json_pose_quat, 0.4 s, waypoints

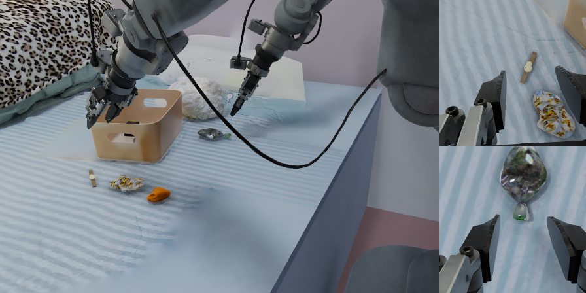R 451 -149 88, 44 12 -89, 27 -96 0, 41. L 583 253 166, 62 -17 -77, -26 -97 0, 42. Camera -35 964 499, 40 -83 -39, -90 -43 0
{"right": {"position": [0.451, -0.149, 0.088], "rotation": [0.032, -0.963, -0.131, -0.235], "gripper": 0.041}, "left": {"position": [0.583, 0.253, 0.166], "rotation": [0.047, 0.933, -0.124, 0.336], "gripper": 0.042}}

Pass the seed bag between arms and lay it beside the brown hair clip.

{"right": {"position": [0.443, -0.154, 0.078], "rotation": [0.034, -0.963, -0.131, -0.233], "gripper": 0.042}, "left": {"rotation": [0.046, 0.933, -0.124, 0.336], "gripper": 0.043}}
